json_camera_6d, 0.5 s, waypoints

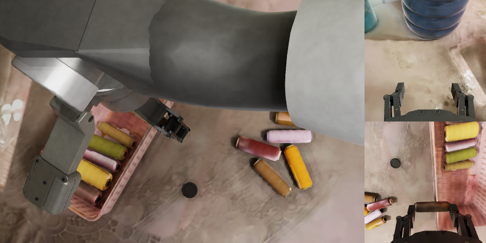R -33 -5 633, 16 19 97, -82 -52 23, 54. L -486 -65 590, 56 -53 64, 82 49 -30, 72. Camera 692, -20 -22 -95
{"right": {"position": [-0.033, -0.005, 0.633], "rotation": [-0.546, 0.834, -0.076, -0.823, -0.517, 0.235], "gripper": 0.054}, "left": {"position": [-0.486, -0.065, 0.590], "rotation": [0.153, -0.687, -0.710, 0.817, 0.492, -0.301], "gripper": 0.072}}

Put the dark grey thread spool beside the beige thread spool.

{"right": {"position": [-0.100, -0.017, 0.643], "rotation": [-0.494, 0.864, -0.100, -0.845, -0.450, 0.287], "gripper": 0.049}, "left": {"position": [-0.486, -0.065, 0.590], "rotation": [0.153, -0.687, -0.710, 0.817, 0.492, -0.301], "gripper": 0.072}}
